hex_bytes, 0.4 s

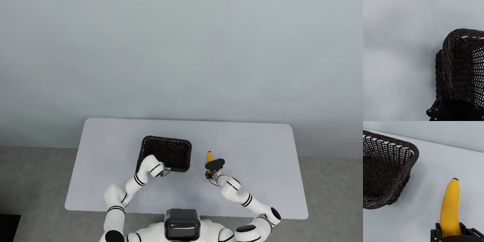R 165 1264 274, -13 91 40, 95 0 30, 40. L -108 1250 291, 3 98 21, 13 -21 97, 9. Camera 1371, 0 91 42, 100 0 0

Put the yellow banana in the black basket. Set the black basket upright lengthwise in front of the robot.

98381260A8FA7E65ECFFF6707EC7E97FF827736FFF
